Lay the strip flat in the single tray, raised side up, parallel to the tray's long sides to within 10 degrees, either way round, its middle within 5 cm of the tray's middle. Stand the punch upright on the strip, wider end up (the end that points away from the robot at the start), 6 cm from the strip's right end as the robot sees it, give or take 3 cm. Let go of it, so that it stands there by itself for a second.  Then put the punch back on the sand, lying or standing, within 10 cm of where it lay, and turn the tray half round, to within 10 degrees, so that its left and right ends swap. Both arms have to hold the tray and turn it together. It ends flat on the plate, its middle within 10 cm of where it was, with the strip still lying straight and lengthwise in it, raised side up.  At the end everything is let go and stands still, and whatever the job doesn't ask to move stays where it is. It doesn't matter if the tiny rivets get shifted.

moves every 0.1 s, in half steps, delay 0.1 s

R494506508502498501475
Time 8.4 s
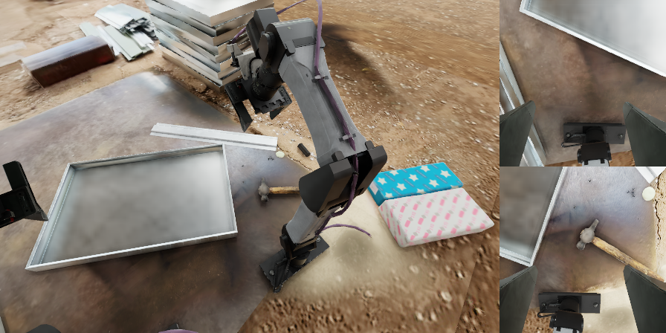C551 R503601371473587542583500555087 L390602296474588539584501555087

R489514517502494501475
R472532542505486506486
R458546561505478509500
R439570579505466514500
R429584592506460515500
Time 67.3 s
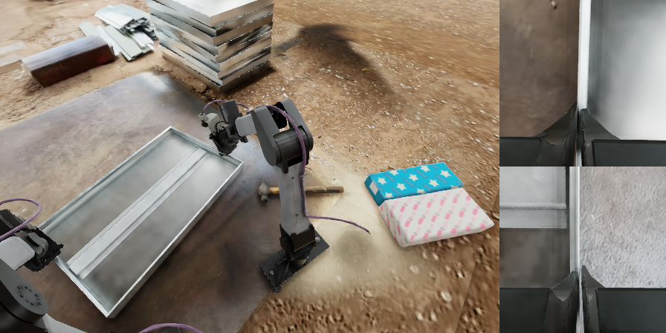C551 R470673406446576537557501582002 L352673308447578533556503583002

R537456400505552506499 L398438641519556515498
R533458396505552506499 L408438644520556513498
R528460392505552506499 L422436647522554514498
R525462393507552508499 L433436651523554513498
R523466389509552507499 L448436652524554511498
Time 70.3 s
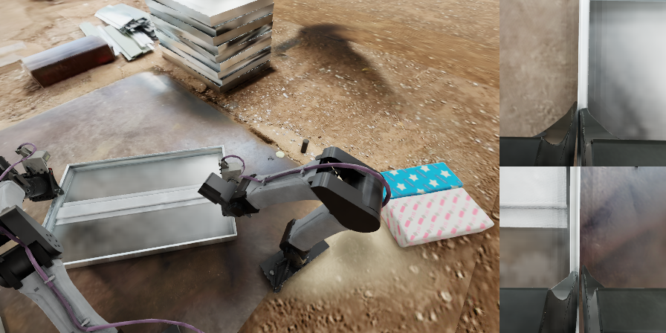C551 R484674349487576564598501519002 L332674363487571570598500518002

R507500501501500498540 L499490502502498501540
R500494503501500498535 L501494496498500499534
R494486505502500501510 L503494492497500500510
R484478508504500505505 L501484496499502502505
R473468512506500512500 L501478496500502503500
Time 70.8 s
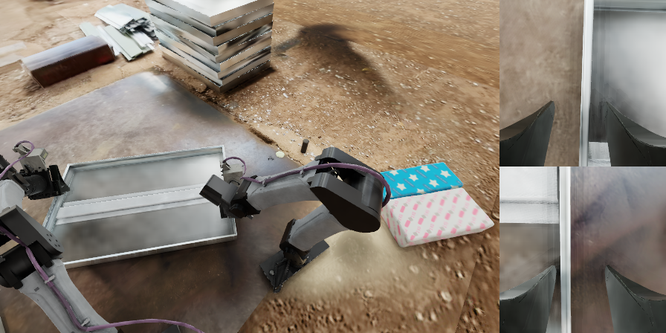C551 R487675349489576564598499519049 L331672365486569571598500520049

R453432522511500521500 L498436496505502509500
R433398531515500532500 L495398496510502513500
R438382528515500532500 L501374486510502513500
R458390518512498524500 L504364475509502512500
R480398510504498511500 L519364456505502509500
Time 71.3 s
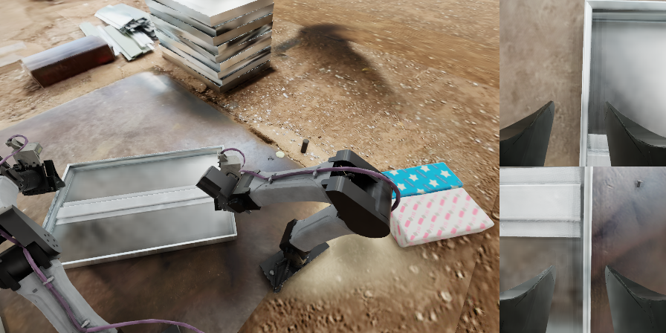C551 R482665351482572567598507518049 L332662365484567573598502519049

R485398506502498504500 L530372442502502507500
R482390507502498504500 L552394424
R482386507502498507500 L563412415
R493414502502498504500 L565460416493502499500
R502442497498498499500 L559500427491502495500
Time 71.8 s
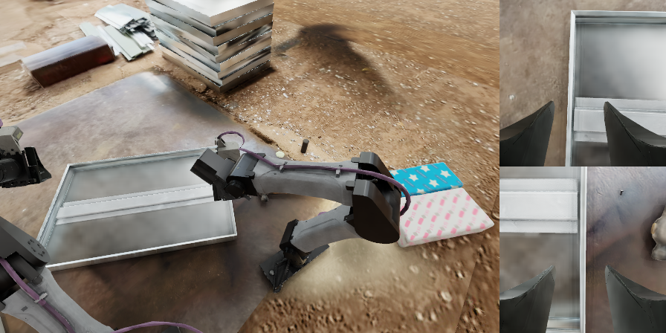C551 R483651351486574566598503518049 L341639355483564575598503519049

R508466493498498496500 L543538445488502493500
R501472498500498500500 L530558455486502492500
R492472504 L516542469491502495500
R488470506502500507500 L508518476494502501500
R486470505502500507500 L503504480
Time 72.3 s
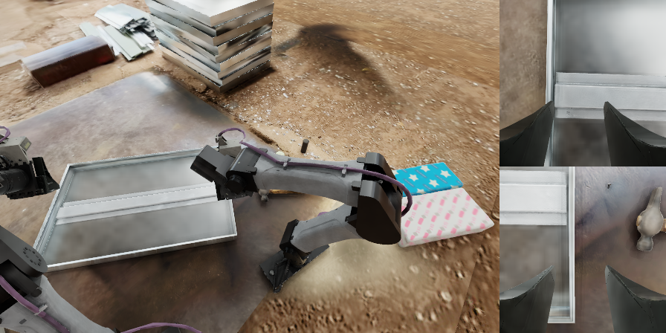C551 R487649349490577564598497518049 L348644348487569571598499519049

R486470505504498508500 L503504480
R482468507504498508500 L503504480
R484468508504500508500 L503502480
R486474505502500507500 L501498483
R493486502 L499494489
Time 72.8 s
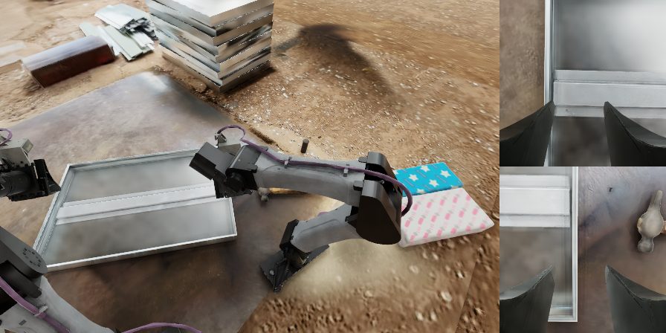C551 R485647350489576564598499518049 L349645347488570571598499518049

R497494500 L498496493
L498500496
L500504497
L500504497
hold
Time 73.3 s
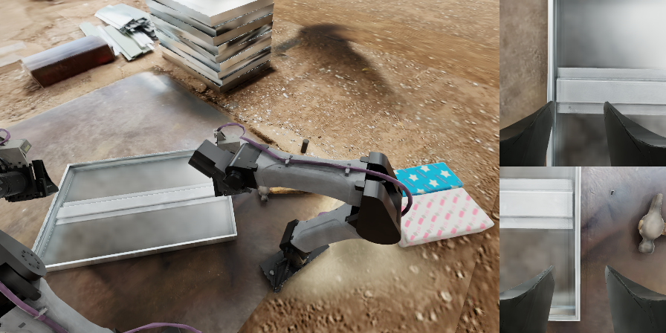C551 R485645350488575565598500518049 L349644346487570571598500518049

hold
hold
hold
hold
hold
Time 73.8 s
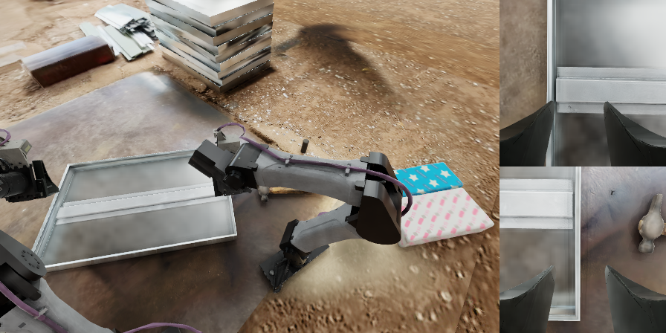C551 R485645350488575565598500518049 L349644346487570571598500518049

hold
hold
hold
hold
hold
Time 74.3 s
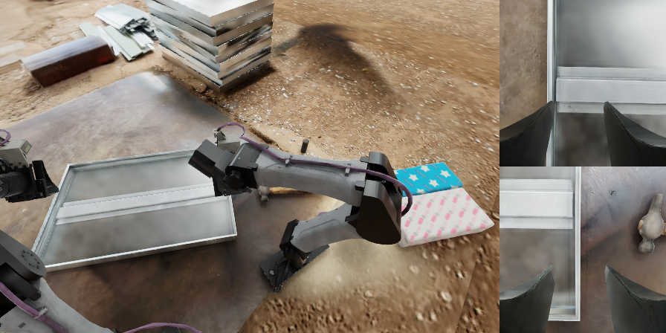C551 R485645350488575565598500518049 L349644346487570570598500518049

hold
hold
hold
hold
hold
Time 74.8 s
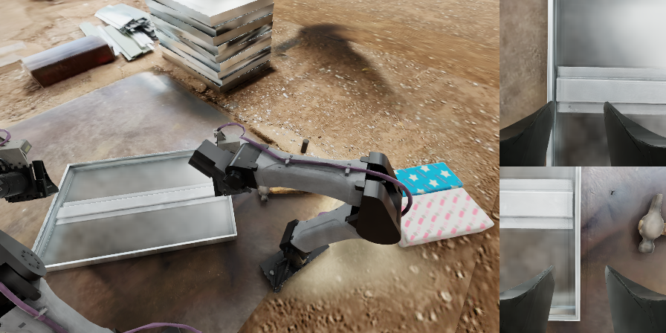C551 R485645350488575565598500518049 L349644346487570570598501518049

done
